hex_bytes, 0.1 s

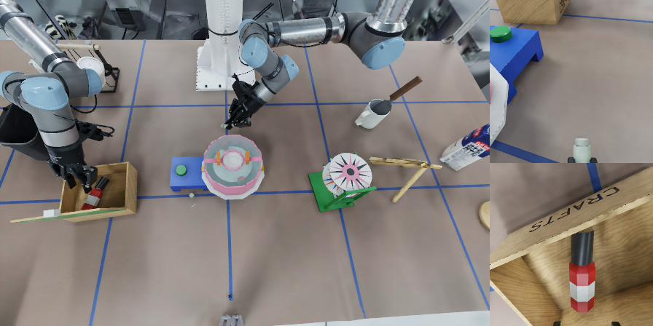R -470 704 232, -13 89 -45, 96 0 -27, 50. L -29 781 519, -65 71 -29, -36 6 93, 16. Camera 823, 4 91 42, 100 -4 0

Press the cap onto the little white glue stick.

8008008008008008006DF83B7F57CA80A871821FF2
